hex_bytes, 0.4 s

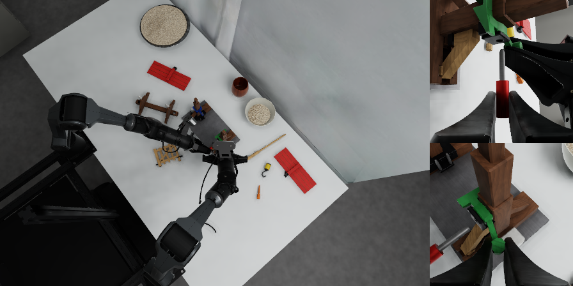R 35 1037 250, -3 73 68, 100 5 -1, 10. L -33 1033 245, 86 44 -27, 32 -87 -38, 10. Camera 1132, 0 97 26, 100 0 0

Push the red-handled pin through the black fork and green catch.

8077EA8088097FF7F7FFF84780482980B80C7DAFFF
